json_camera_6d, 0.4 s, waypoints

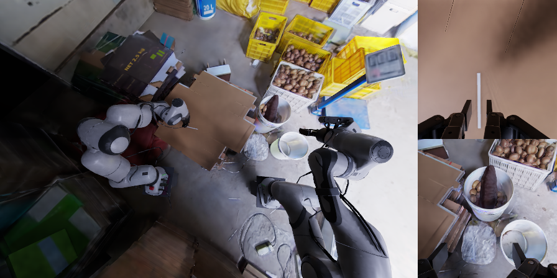R 565 -50 738, 8 -26 96, 100 7 -7, 88. L -186 -136 1132, 2 25 97, 26 -94 23, 24. Camera 1476, -3 -26 -97
{"right": {"position": [0.565, -0.050, 0.738], "rotation": [0.055, -0.962, -0.268, 0.995, 0.075, -0.065], "gripper": 0.088}, "left": {"position": [-0.186, -0.136, 1.132], "rotation": [-0.965, -0.248, 0.080, 0.260, -0.937, 0.234], "gripper": 0.024}}

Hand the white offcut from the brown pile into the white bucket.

{"right": {"position": [0.565, -0.050, 0.738], "rotation": [0.055, -0.962, -0.268, 0.995, 0.075, -0.065], "gripper": 0.088}, "left": {"position": [-0.204, -0.120, 1.193], "rotation": [-0.967, -0.236, 0.099, 0.253, -0.937, 0.239], "gripper": 0.024}}
